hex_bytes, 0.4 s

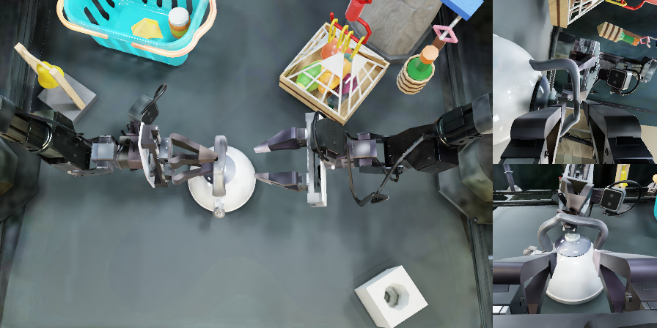R 34 742 230, -97 24 2, 3 2 100, 37. L -56 734 229, 100 1 1, 1 -98 20, 17. Camera 848, 0 96 29, 100 0 0

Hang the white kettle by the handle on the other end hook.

9218005768017ED8020018188067427E87FB800BD9
